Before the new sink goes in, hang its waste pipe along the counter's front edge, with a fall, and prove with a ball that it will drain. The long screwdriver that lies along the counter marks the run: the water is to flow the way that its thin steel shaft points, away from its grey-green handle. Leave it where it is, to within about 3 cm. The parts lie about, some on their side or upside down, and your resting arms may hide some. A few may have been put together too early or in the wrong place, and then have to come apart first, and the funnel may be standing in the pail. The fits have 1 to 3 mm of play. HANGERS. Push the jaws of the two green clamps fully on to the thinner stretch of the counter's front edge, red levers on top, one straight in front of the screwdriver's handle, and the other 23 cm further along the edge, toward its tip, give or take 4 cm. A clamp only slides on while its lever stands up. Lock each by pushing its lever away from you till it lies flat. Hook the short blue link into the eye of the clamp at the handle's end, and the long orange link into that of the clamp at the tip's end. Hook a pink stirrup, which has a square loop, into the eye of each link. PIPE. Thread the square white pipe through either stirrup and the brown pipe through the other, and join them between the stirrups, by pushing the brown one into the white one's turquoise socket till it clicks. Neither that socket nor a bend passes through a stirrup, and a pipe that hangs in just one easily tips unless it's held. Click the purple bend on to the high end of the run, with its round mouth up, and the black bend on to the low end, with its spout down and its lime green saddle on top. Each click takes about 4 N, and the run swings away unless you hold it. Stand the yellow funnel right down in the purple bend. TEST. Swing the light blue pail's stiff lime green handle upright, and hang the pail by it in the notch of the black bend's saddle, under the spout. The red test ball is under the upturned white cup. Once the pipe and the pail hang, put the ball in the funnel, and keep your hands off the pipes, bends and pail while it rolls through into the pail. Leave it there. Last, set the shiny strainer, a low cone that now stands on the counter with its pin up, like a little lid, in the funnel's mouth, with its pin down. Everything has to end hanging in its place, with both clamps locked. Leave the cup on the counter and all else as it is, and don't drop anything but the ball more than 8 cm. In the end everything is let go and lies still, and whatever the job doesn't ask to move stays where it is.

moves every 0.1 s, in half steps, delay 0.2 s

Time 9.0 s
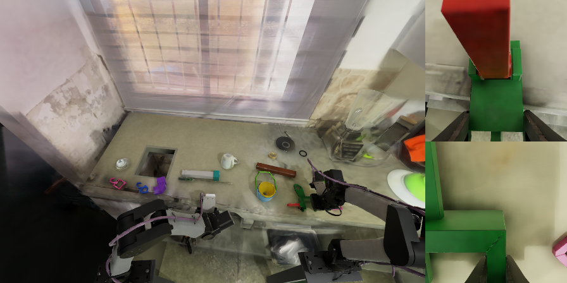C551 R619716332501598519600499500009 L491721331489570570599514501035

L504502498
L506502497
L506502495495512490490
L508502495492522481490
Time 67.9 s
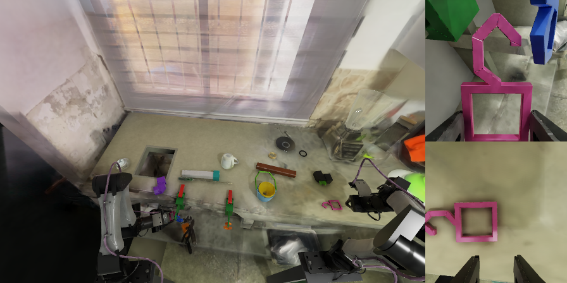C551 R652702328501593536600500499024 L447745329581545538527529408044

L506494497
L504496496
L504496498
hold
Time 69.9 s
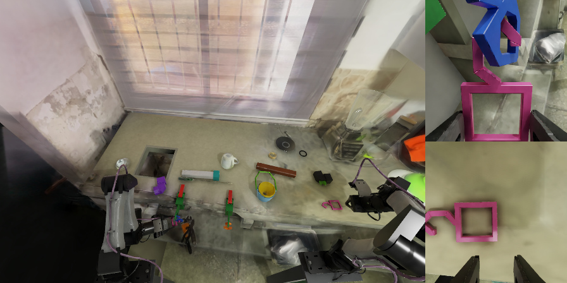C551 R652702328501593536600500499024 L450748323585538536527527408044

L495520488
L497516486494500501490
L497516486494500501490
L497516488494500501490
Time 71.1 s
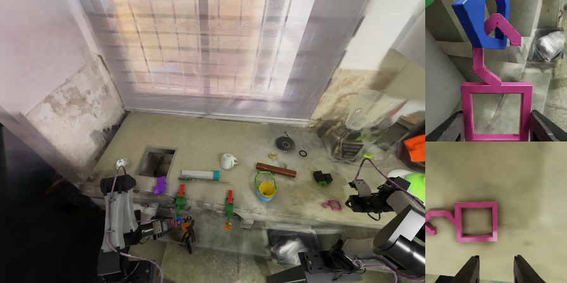C551 R652702328501593536600500499024 L449750322585539536527527408044

R495558514 L500500502500500500512
R496568518500498498500
R504556522 L486494495
R512544523503500494500 L473488488
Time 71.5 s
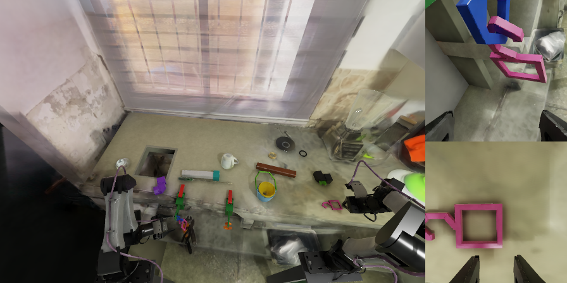C551 R650708329499594535600501501024 L449750323585539536527527408059

R514534523505502493500 L458480484
R512534521503502494500 L456474478
R505526514 L467478467498506498500
R505516508 L480484460494508497500
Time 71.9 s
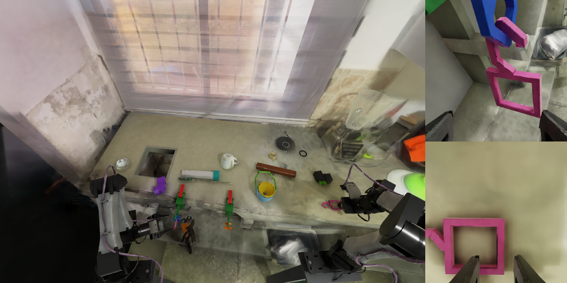C551 R651715332499593536600500502024 L442748324583539541530530410059

R504508504 L500490458489510495500
R504508500 L509490465491508495500
R502508498 L510490477494506497500
R500508498 L505490489
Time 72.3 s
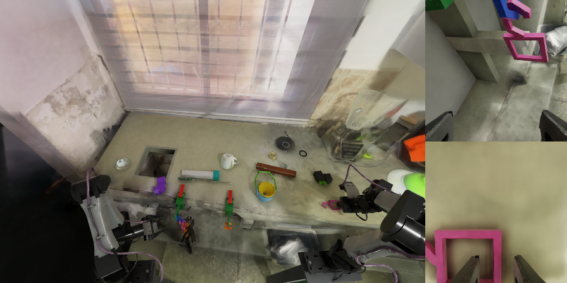C551 R651716333501593537600499502024 L439747320584539538528529409059

R500508498 L503490494
R498506498 L502490496
R498504498 L502492496
L504496496
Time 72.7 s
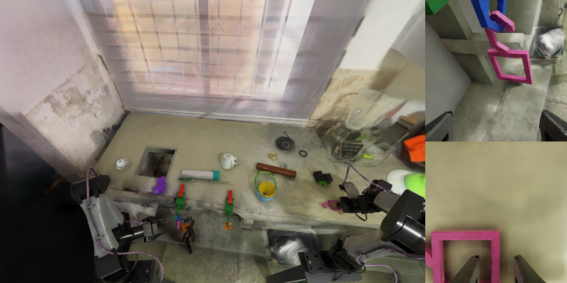C551 R651717333501593536600498501024 L439747319584539537527528408059

L504498496
L502498496
hold
hold
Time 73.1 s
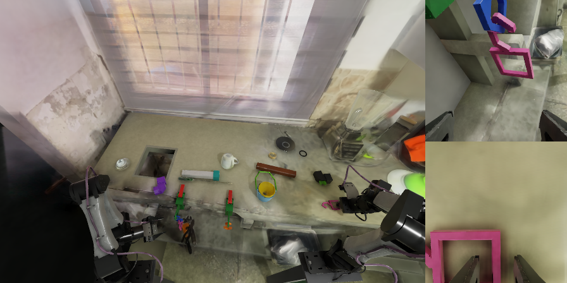C551 R651718333501593536600498501024 L440746319585539536527527408059

hold
hold
R500500500500500502476
R500500500500500502476
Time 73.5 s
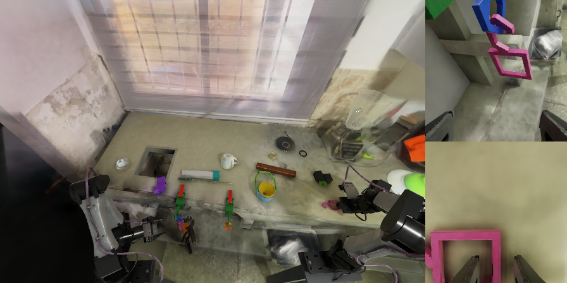C551 R651718333501593536600498501024 L440746319585539536527527408059

R500500500500500502493
hold
hold
hold
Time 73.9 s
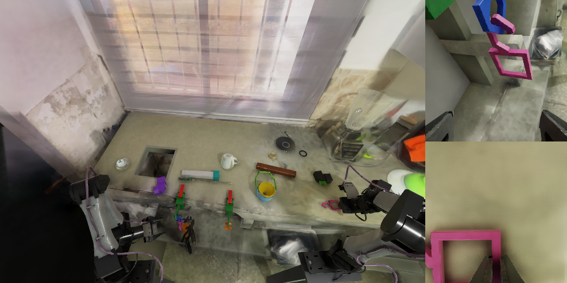C551 R651718333501593536600498501005 L440746319585539536527527408059

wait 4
R498476502 L502472502492502499500
R498452502 L502442502484506497500
R471432509498494502496 L512396505470516505500
R445418519498488504496 L524372500455528512500
R398428521491478509496 L546364498445542531500
R362450510481476516496 L554372499434546546500
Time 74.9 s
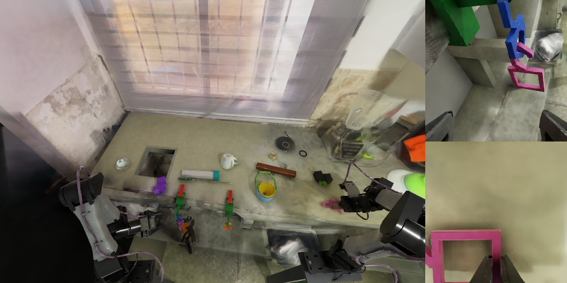C551 R649713333498594534600501503005 L439733323585540534524528407059

R342468488473476516496 L559386507435540560500
R343474472469480515496 L553398511440532568500
R351474455468484507496 L550412522450520571495
R359474447468486501496 L548416538462512572495
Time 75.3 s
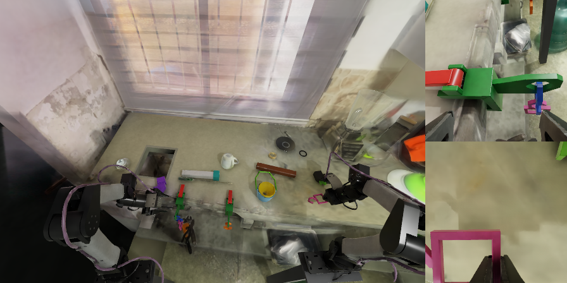C551 R626707336484596524597510522005 L450708332581559506493520402059

R367478430467488495496 L553430557476504570500
R376482419467490489496 L559446571482498568500
R389488406470494481496 L568478584488490563500
R396494397474496474496 L573496598493484559500
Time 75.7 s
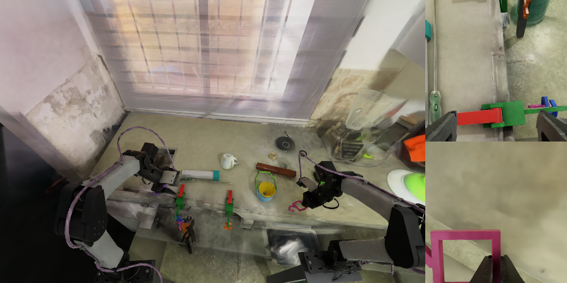C551 R599706328479598502591519537005 L463689343561579492478508403055

R410508390481502468496 L576534604497478553500
R417520387488508461496 L576560608500476548500
R428540390500518460496 L560590591500476540500
R432556396512528461496 L549602580501476534500
